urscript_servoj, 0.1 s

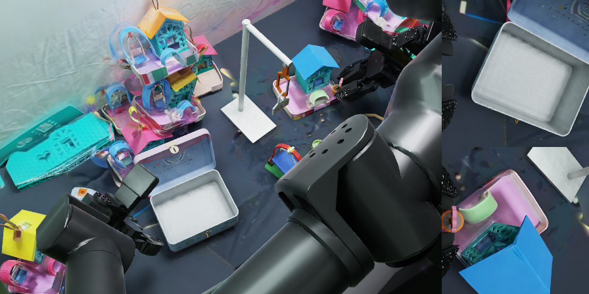R joints 36 -30 0 -132 -7 51 19, 269 -238 63, 48 29 -83, 52 -85 0, 23. L joints -34 82 -67 -105 16 14 -49, 306 364 108, -2 -34 -94, -100 -8 5, 32. Camera -22 469 1084, 33 -33 -89, -70 -71 0
servoj([0.6337, -0.5162, 0.0022, -2.2971, -0.1139, 0.8817, 0.3309]) # right
rq_move(183) # right
servoj([-0.5918, 1.4365, -1.1645, -1.8323, 0.2794, 0.2445, -0.8604]) # left
rq_move(156) # left

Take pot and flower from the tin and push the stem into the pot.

servoj([0.6350, -0.5178, 0.0035, -2.2935, -0.1118, 0.8803, 0.3309]) # right
rq_move(217) # right
servoj([-0.4706, 1.3706, -1.0058, -1.7945, 0.2018, 0.3758, -0.8835]) # left
rq_move(152) # left
